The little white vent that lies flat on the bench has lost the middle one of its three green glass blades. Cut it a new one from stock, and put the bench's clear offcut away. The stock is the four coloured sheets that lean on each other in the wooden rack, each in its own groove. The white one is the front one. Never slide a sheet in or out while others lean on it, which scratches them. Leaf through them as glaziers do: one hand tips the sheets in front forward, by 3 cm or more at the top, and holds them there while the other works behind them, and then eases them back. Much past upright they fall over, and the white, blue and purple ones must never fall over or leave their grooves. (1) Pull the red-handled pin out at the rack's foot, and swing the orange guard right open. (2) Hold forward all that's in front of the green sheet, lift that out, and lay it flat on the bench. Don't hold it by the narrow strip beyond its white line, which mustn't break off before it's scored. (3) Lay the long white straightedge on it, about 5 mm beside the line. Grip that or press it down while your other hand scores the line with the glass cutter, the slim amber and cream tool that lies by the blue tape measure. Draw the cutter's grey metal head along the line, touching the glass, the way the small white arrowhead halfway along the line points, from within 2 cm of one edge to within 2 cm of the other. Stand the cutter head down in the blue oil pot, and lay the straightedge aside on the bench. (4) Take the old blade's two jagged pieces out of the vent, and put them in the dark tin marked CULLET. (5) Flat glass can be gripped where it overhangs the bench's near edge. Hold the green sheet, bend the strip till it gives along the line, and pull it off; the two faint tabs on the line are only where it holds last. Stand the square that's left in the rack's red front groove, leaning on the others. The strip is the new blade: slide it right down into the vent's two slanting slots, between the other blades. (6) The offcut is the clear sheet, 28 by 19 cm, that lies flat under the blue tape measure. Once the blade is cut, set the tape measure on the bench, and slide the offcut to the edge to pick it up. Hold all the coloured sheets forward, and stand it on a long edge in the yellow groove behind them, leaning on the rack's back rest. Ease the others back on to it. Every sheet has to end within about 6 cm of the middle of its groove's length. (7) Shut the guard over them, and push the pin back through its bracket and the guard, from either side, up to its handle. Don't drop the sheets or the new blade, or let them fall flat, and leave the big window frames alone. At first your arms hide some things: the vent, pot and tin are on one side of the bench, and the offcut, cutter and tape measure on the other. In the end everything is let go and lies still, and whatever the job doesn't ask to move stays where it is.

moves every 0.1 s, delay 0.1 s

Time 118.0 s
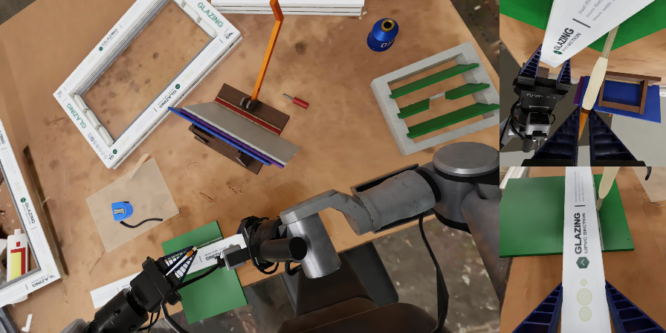C577 R458669208435571473462500593053e564615248 L435646210562549561424518563014e394554138

L503500499
L503500499
L503500499
L503500499
L503500499
L503500499
L505499501
L508499503499499498490
L510499504
L510499504499500497490
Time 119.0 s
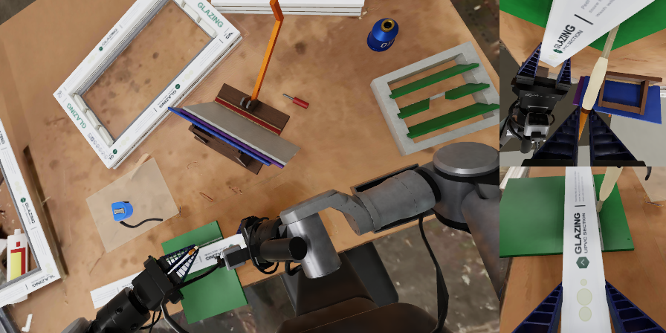C577 R458669208435571473462500593053e564615248 L437646211562549561424518562014e394555138

L510498504499500497490
L509498503
L509499503499500498490
L510498503499500497490
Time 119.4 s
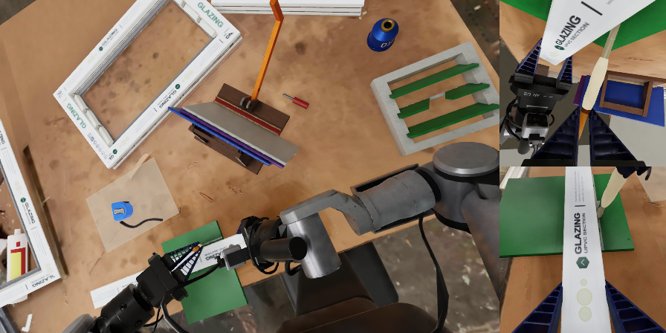C577 R458669208435571473462500593053e564615248 L439646213563549561424521562014e393556138

L508498502
L507499502
L508499502499501498490
L507499501
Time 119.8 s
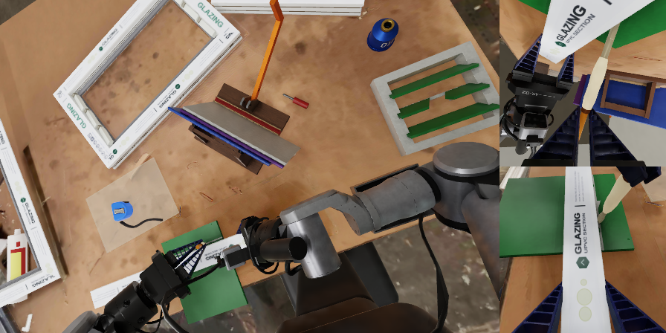C577 R458669208435571473462500593053e564615248 L441646214564548560424523562014e393557138

L505499500
L503499499
L503499499
L503499499
L503499499
L503499499
L503499499
L502499499
L502499499
L502499499
L498493501
L494487504
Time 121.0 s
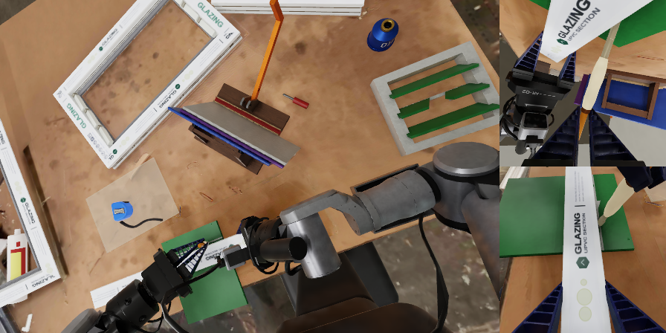C577 R458669208435571473462500593053e564615248 L442645215564548560425524562014e393557139

L485486502
L478488498
R500501500500499500523 L473491496
R500501500500499500523 L472492495500499501490
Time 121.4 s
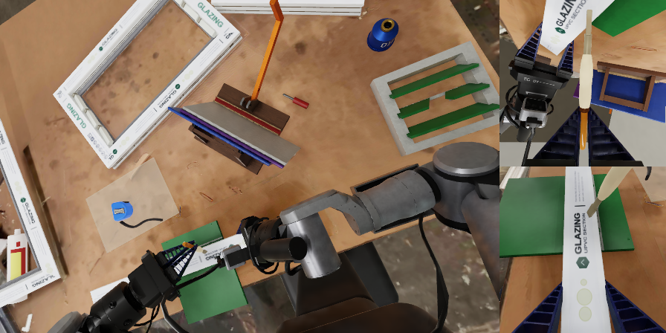C577 R458669208435571473462500593054e564615248 L437640214566547559426525562011e393552139

R499487500500500501519 L482496497499499501490
R496471497 L492500499499499501490
R485470498496501507470 L498500500
R475476499493502511469 L498500501
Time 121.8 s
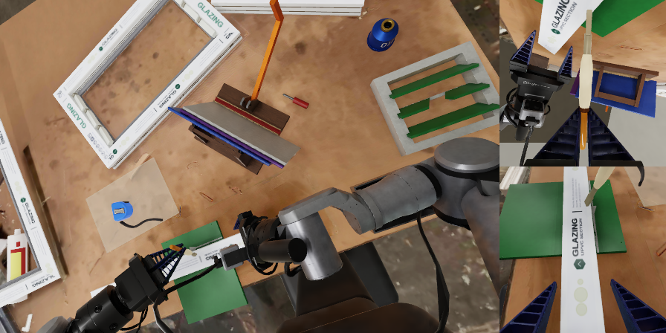C577 R457663210433570474463500593068e563614249 L432638213565547559425525562011e394550140

R472484500492503513482 L498500501
R468485501491503515500 L498500501
R482492499494502508500 L498500501
R484493500495502507500 L498500501
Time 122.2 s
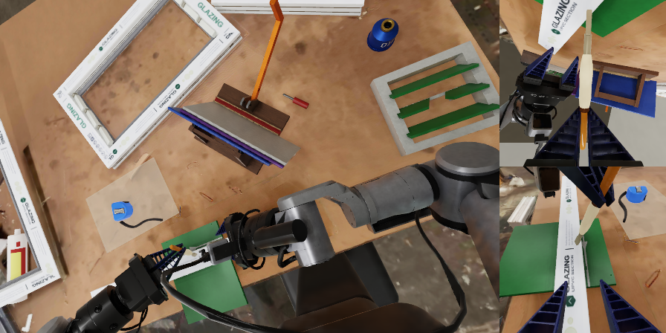C577 R446657211422554470466503594045e563615247 L432638213565547559425525562011e394550140

R480489498494501509500
R481491500494502509500
R489494499497501505500e498505493
R491495498497501504500
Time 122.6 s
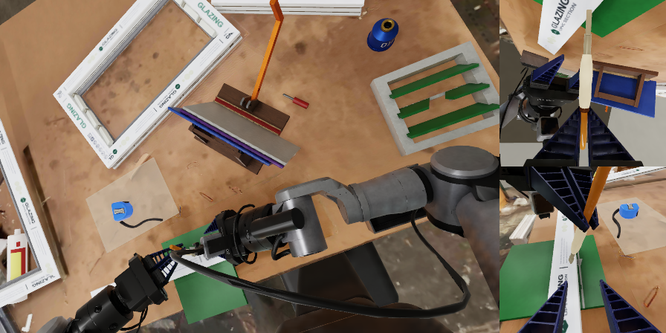C577 R439654211416544469468506595045e562617246 L431638213565548560425525562011e394550140

R489493498496501505500
R489494498497501505500
R492496498498500504500
R493496496497500504500
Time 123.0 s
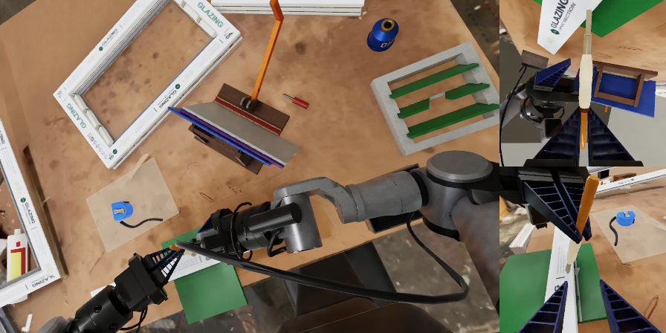C577 R436652212413538469470508595045e561618245 L431638213565548560425525561011e394550140

R494496497498500503500
R494496497498500503500
R493495497498500503500
R494496497
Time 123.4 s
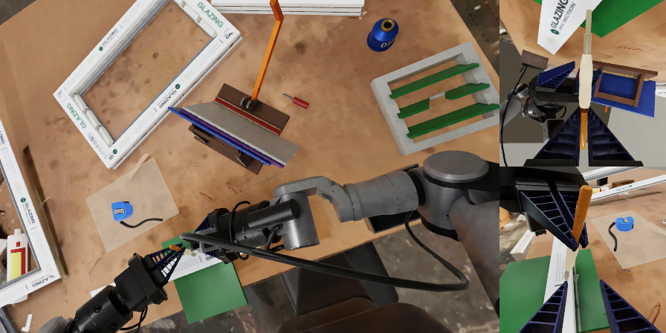C577 R433652212411533469470509595045e560618245 L431638213565548560425525561011e394550140

R497496496
R499497496
R499498496
R499498496
R499497496
R499497496
R499497496
R499497496
R499497496
R499497496
R500498497
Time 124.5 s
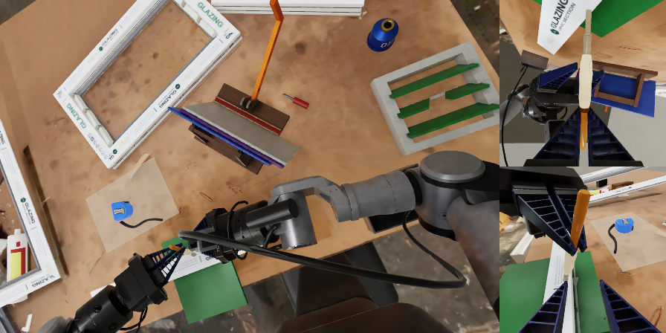C577 R432651212411533469470509595045e559618245 L431638213565548560425525561011e394550140

R500499498
hold
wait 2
R499499494492503498500
R499499489485505496500
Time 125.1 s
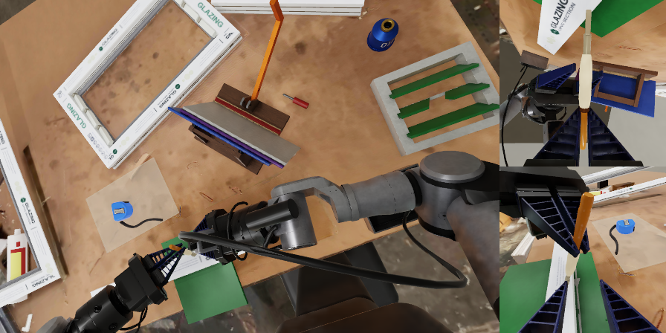C577 R432651211411532468471512595045e559618244 L431638213565548560425525561011e394550140

R497499488485505496500
R494499490487505496500
R495500494493503497500
R495500498
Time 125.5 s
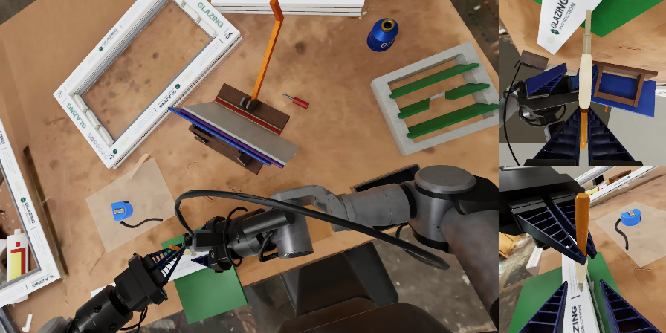C577 R431650206411531468478531593045e558622239 L431638213565548560425525561011e394550140

R494501499
R494500498499501500500
R494501499
R494501499
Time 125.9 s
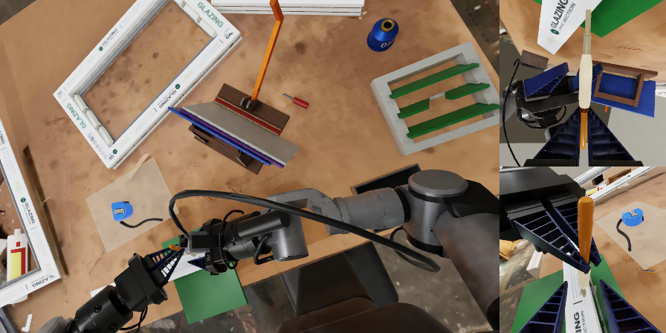C577 R428650205410531468478532592045e556623237 L431638213565548560425525561011e394550140

R494501499
R495500499e494497504
R497500500e496497505
hold
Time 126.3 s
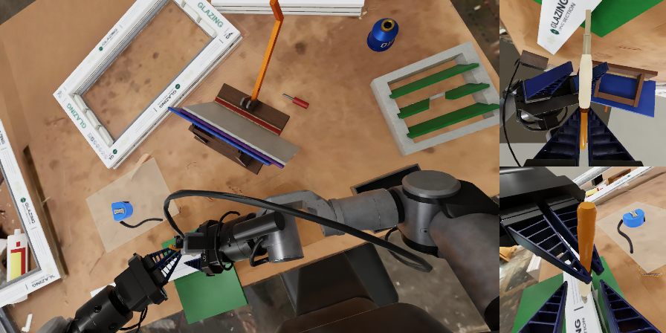C577 R426650205410531469479532592045e554623237 L431638213565548560425525561011e394550140

R501502500499500499460
R501501500499500500460
R500501501500500500471
R500501500500500500490
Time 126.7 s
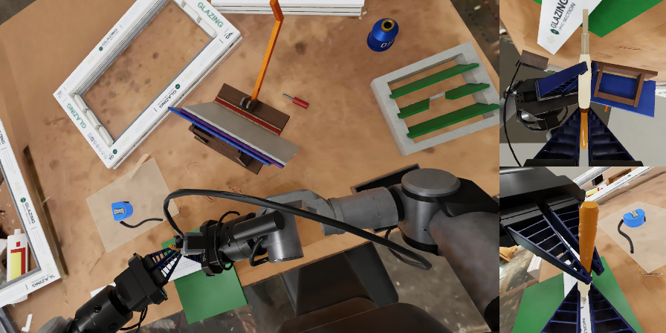C577 R426650205410531468479533592012e553622238 L431638213565548560425525562011e394550140

R500501500500500500490
R500501500500500499490
hold
hold
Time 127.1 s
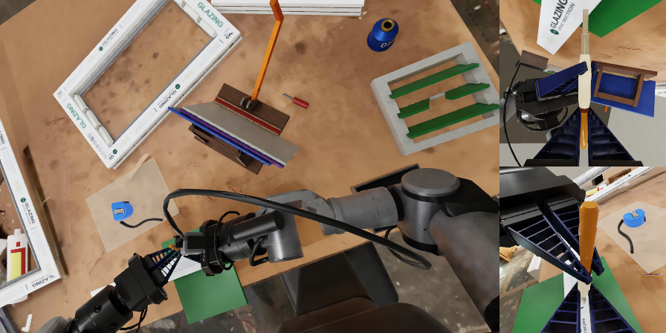C577 R426650205410531468479533592012e553622238 L431638213565548560425525561010e394550140

hold
hold
L500500499500500500525
L500500499500500500525
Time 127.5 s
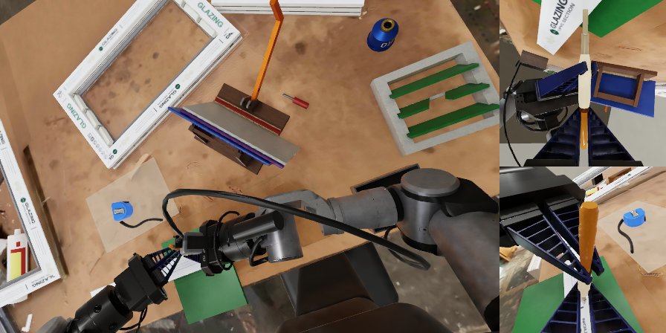C577 R426650205411532468479533592012e553622238 L431638213565548560425524561013e394550140

L500500500500500500519
hold
hold
hold
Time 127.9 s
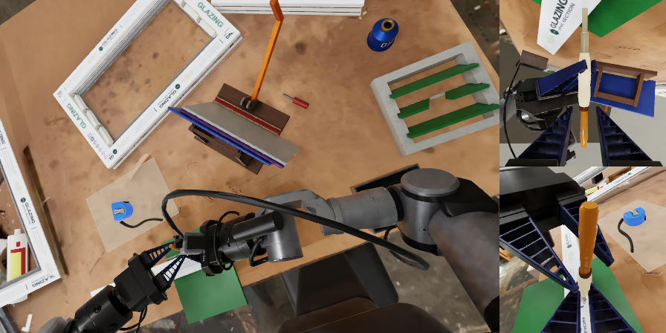C577 R426650205411532468479533592012e553622238 L431638213564548560425524561034e394549140

hold
L493495492500502501500
L486491487500503502500
L484493486500502504500
R501500501505497497490 L488496489499505506500
R501500501511495493490 L490498490499508508500
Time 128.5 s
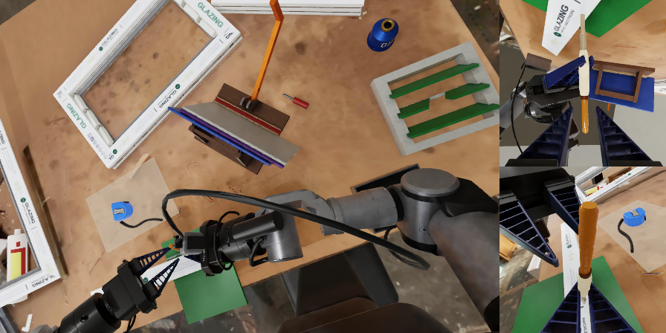C577 R426651205411533468479532592012e552622238 L427635209565550557427522565034e395545141

R499497501513494493490 L490497493500511510500
R499495500511494494490e482485517 L492498494499511510500
R499497501508496495490e486485516 L494498498500507508500
R500499500507496496490 L495499498500506507500
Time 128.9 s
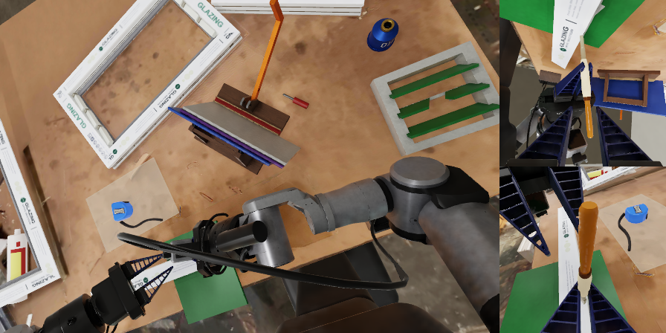C577 R426650205417546468475520595012e547617243 L423635205565559547434514574034e396540142

R501500499507496496490 L497500496500508507500
R500499499508496495490 L495499497500508507500
R500498499506497496490 L496499497500506506500
R500498500508495495490 L497499499500503504500
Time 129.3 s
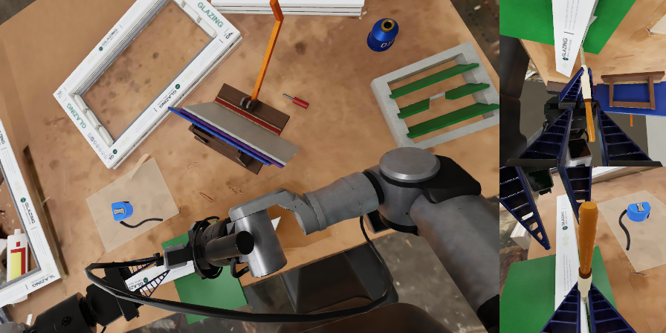C577 R426650205422555469471512595011e541613247 L422635204564566540441509580034e397537143

R501499501512494492490e476475515
R500498501514493492490e471470515
R500499501514493492490
R500500501508496495490
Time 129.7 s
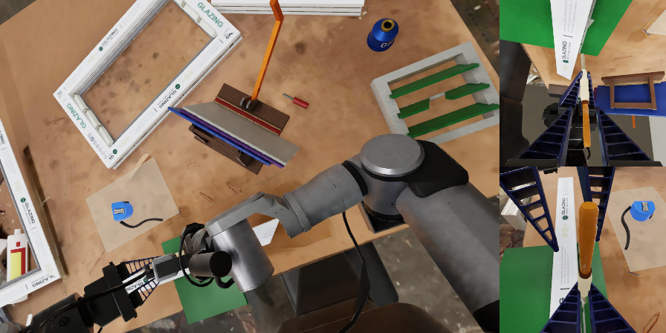C577 R427650206431567473464500593011e533605251 L421635204563567539442507581034e397536143

R500500500502499498490
R501502501
hold
hold
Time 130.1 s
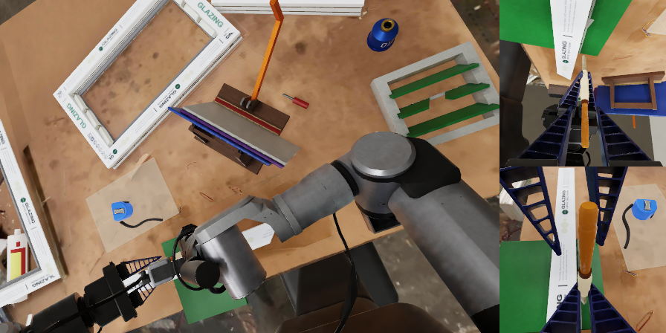C577 R426650206433570475462497592011e530602251 L421635204563567539442507581034e397536143

hold
L505502503
L509503505
L510503506500500498500
L506502504
L504502503
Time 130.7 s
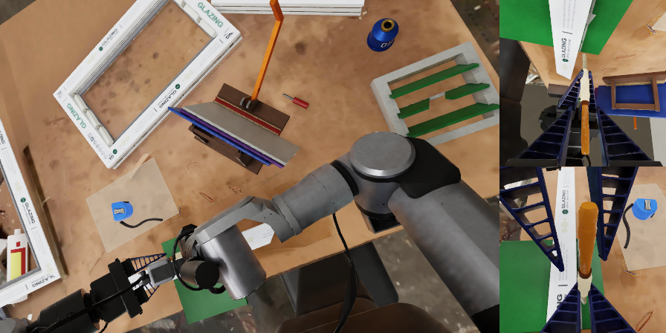C577 R427650206434570475462497592011e529602251 L424636205563567539442508581034e397537143

L505502503
L507502503
L507502504
L506502504
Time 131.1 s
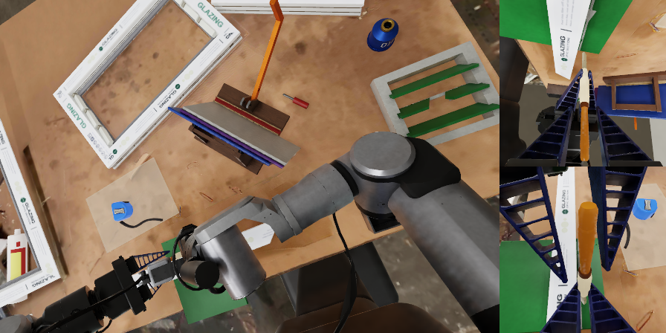C577 R427650206434570475462497592011e529602251 L426636207563567539442508581034e396538143

L504501502
hold
L501501500500500499466
L501501500500500499466
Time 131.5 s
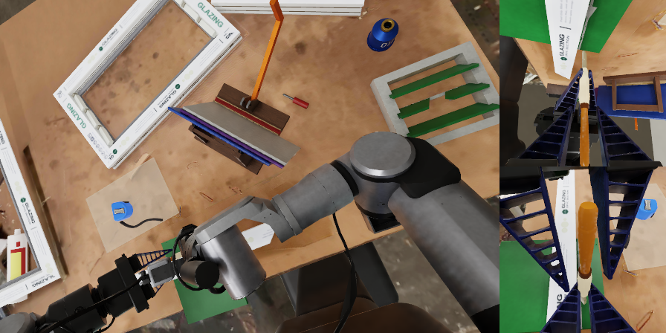C577 R427650206434570475462497592011e529602251 L427637207564567539442508581027e396539143

L500500500500500500480
L499500500500500500489
L500500500500500500489
L500500500500500500489
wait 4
R500500500500500501533
R500500500500500501533
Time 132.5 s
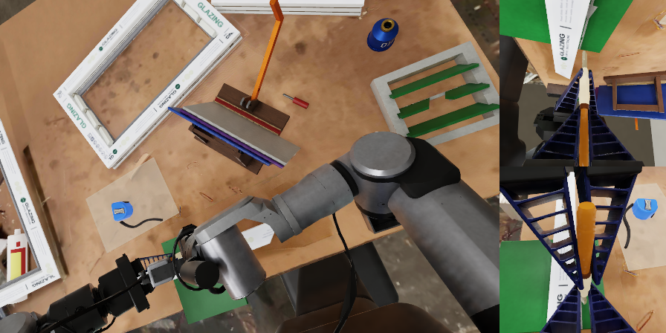C577 R426650206433570475462497592015e529602251 L427637207564567539442508581012e396539143

R501500499500500500525
R501501499500500499506
hold
hold
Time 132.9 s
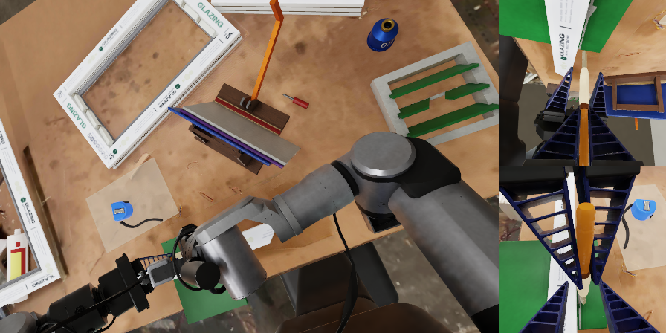C577 R426649206433570475462497592043e530602252 L427637207564567539442508581012e396539143

hold
R513501504
R526501509
R533505509500500500536
R535508504499499500536
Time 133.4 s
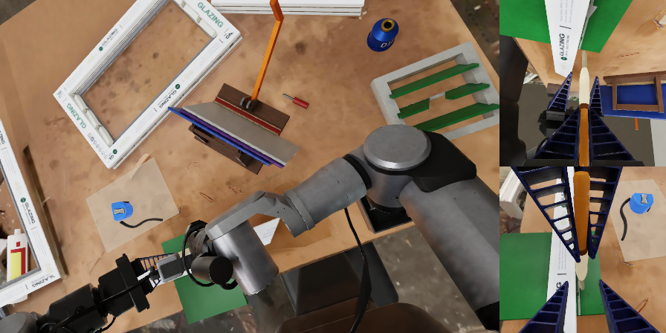C577 R433650209433570476462496592049e535602254 L427637207564567539442508581012e396539143

R522506500499499500522
R520506499499500500505 L486501495499496498490
R525508499 L472502489499493495490
R526510499 L470505488498492496490
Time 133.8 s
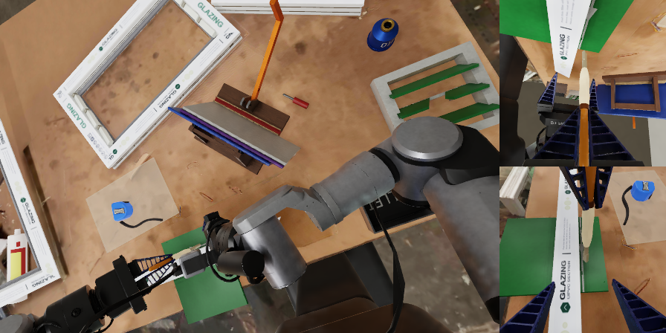C577 R443653210434570475462497592078e546604256 L424637206564565540440510579012e396540143

R525509498499499499500 L470505489498492496490
R528510499 L468503488498491495490
R526510500 L470504488498492496490
R525509498498500500500 L471504488499492496490
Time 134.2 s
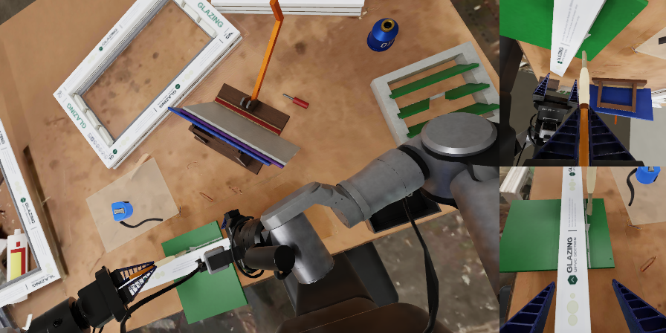C577 R454657211435571474462498592078e556605257 L412638201564562546432517572012e395545141

R526509498 L470504489499492496490
R525509499 L471505489498493497490
R514505498 L483502494499496498490
R505501498 L487502495499496499490
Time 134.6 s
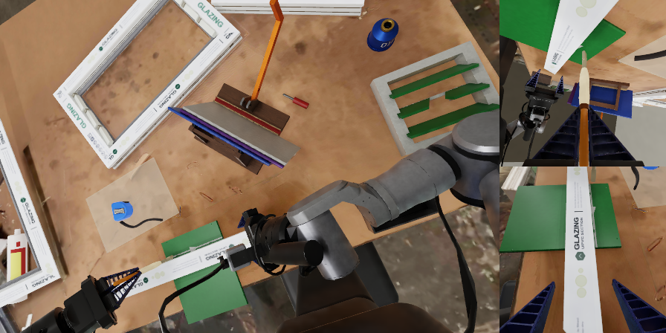C577 R463660211435571474462499592078e566606257 L401639197563559551427522565012e394551140

R501499498 L487502495499496498490
L486502494499496498490
L488502495500497499490
L490501497500498499490
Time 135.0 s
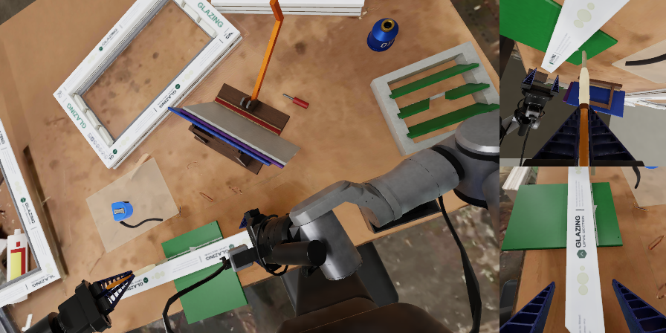C577 R464660211434571473462499592078e567606257 L397639194562558554424524561012e393554139

L493501498
L493501498500498499490
L494500498
L494500498500498499490
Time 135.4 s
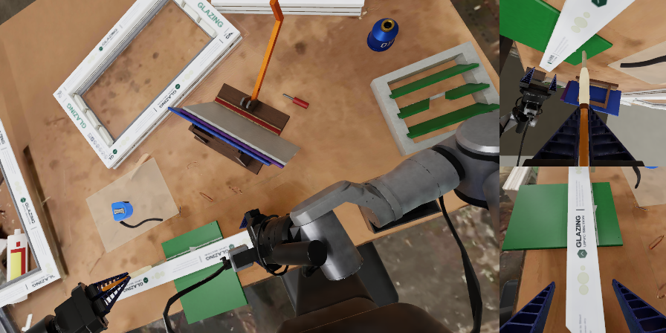C577 R464660211434571473462499592078e567606257 L394640193561557555423526559012e393556138

L494501499
L496501500
hold
hold
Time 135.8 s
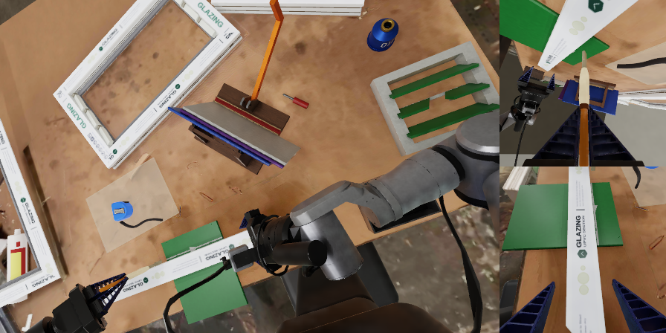C577 R464660211434571473462499592078e567606257 L392640193561556556423526558012e393558138

hold
R495510498500500499494
R490519496500500499494
R488523496
R490521497
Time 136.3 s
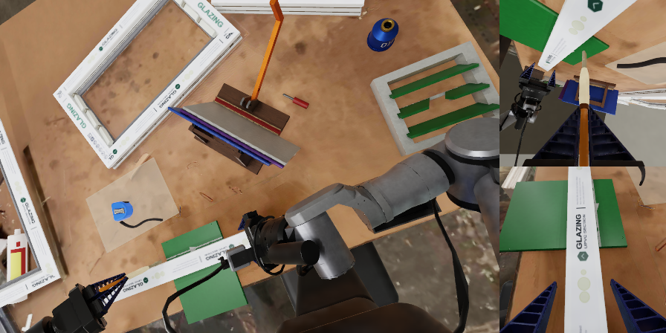C577 R461665210435571473461499592074e564608255 L392640193561556556423526558012e393558138

R494513498
R498505499
hold
R500500500500500500460
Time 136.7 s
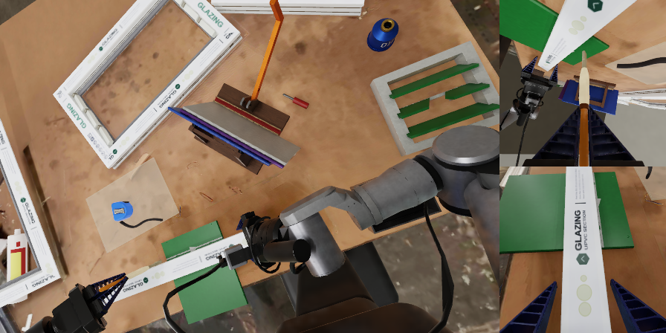C577 R459669209435571473461499592073e562610253 L392640193561556556423526558012e393558138

R500500500500500500460
R500500500500500500460
R500500500500500500460
R500500500500500500460
